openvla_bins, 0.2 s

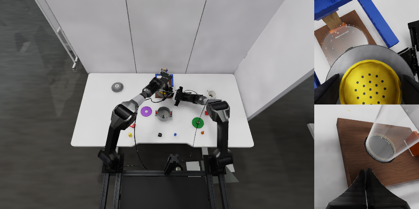R 101 -70 1192, -75 -16 64, 29 -95 11, 0. L 52 -109 1086, 24 1 97, 85 48 -22, 72. Camera 1043, 1 -47 -88

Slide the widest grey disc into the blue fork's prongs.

128 128 128 128 128 128 0 128 129 129 128 128 128 78
